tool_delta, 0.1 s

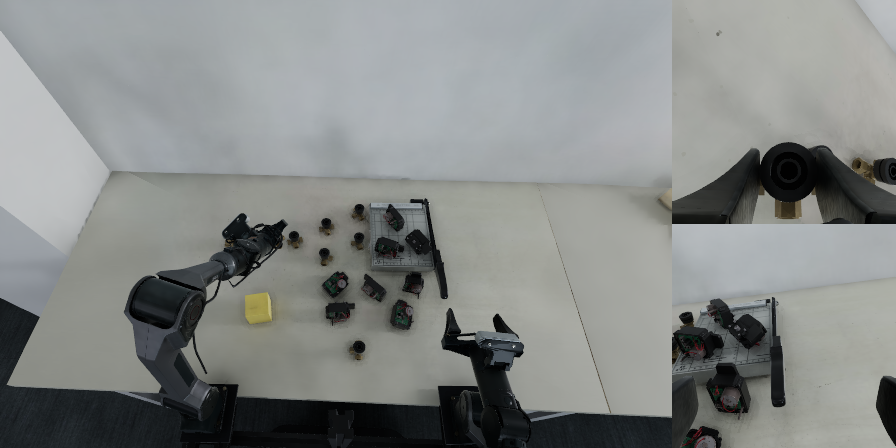R 302 787 262, 4 28 96, 99 13 -8, 99. L -187 873 519, 10 74 66, 73 -50 46, 29. Camera 937, 0 84 54, 100 0 0

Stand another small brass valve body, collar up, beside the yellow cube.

R500500500500500500500 L474506497507509522487
